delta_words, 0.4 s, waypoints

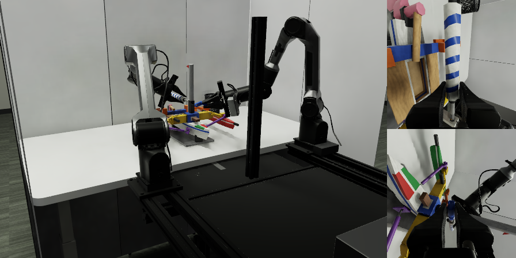R 46 290 1269, -97 25 6, -26 -96 -14, 10. L -52 295 1393, 76 51 41, 44 -86 24, 19. Camera 453, 0 29 96, 100 1 0

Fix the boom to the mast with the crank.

R tipaway 0 close 10 L right 6 near 11 tipaway 0 close 19
